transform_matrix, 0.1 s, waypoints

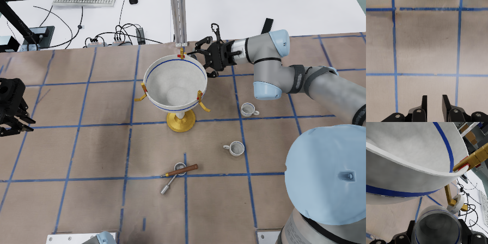R 695 -50 219, 28 82 -49, 73 16 67, 56. L 421 431 305, 0 0 -100, -100 0 0, 22. Camera 170 -36 814, 42 4 -91, -3 -100 -5
right matrix: -0.628 0.728 0.276 0.695 0.544 0.157 0.824 -0.050 0.557 0.668 -0.495 0.219; gripper: 0.056
left matrix: 0.005 -1.000 0.000 0.421 -1.000 -0.005 -0.004 0.431 0.004 0.000 -1.000 0.305; gripper: 0.022

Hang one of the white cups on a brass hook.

right matrix: -0.602 0.758 0.253 0.692 0.537 0.150 0.830 -0.049 0.591 0.635 -0.497 0.217; gripper: 0.016
left matrix: -0.005 -1.000 -0.001 0.421 -1.000 0.005 -0.010 0.431 0.010 0.001 -1.000 0.305
